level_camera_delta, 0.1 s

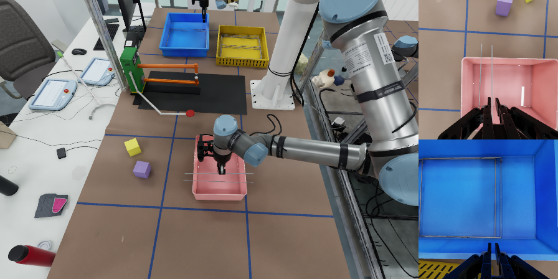R -26 901 1861, 0 100 0, 3 0 100, 14. L 65 851 441, 0 100 0, -1 0 100, 16. Camera 1007, 2 82 58, 100 -2 0

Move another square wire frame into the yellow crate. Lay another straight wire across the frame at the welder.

R395506527501499500501 L500500500500500500501
